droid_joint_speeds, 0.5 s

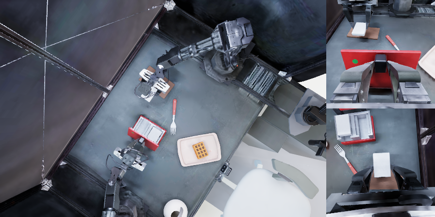R joints -45 5 28 -143 -38 113, 231 -115 91, 1 52 -86, 100 -4 -2, 53. L joints 34 -17 55 -99 26 116, 126 112 164, 5 -87 -49, -100 -6 1, 22. Camera 81 -21 1182, 4 -6 -100, -83 -55 -1

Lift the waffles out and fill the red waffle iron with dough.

[0.37, 0.17, -0.31, -0.33, -0.01, 0.56, 0.79, 0.00, 0.00, 0.00, 0.00, 0.00, 0.00, 1.00]
